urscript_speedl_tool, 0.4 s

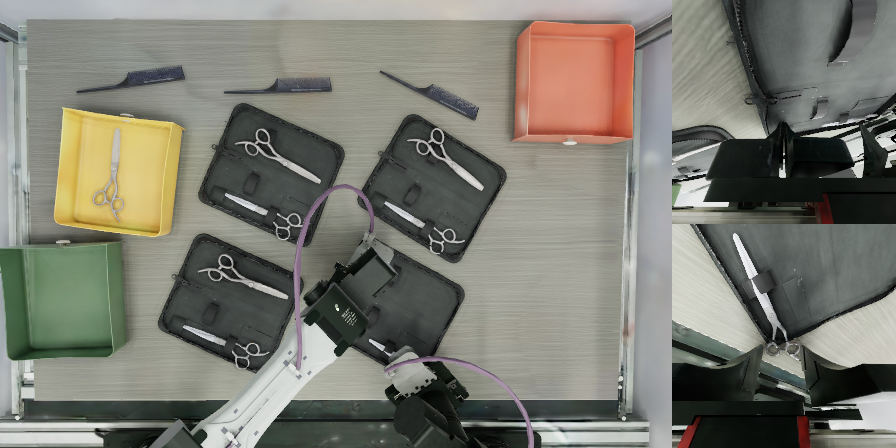R 181 824 -316, -12 93 34, 79 -12 61, 56. L 27 828 -187, 18 98 -11, 86 -21 -47, 0. Camera 844, 2 100 -3, 100 -2 0

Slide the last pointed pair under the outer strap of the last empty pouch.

speedl(in_tool([-0.018, 0.010, -0.022, 0.07, 0.06, 0.07]), a=5) # right
rq_move(117) # right
speedl(in_tool([0.000, 0.000, 0.000, 0.00, 0.00, 0.00]), a=5) # left
rq_move(255) # left
